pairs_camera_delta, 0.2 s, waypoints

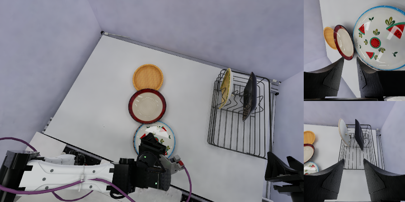R 355 155 382, 22 -80 56, 97 21 -8, 48. L -1 159 597, 43 -39 82, -3 90 44, 32. Camera 748, -1 -34 -94

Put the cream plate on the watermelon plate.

R: position x=+0 y=+0 z=+0 rotation rx=-0.1 ry=-0.1 rz=+0.0 | L: position x=-38 y=-18 z=-1 rotation rx=-1.5 ry=+2.2 rz=+8.4 grip=+2
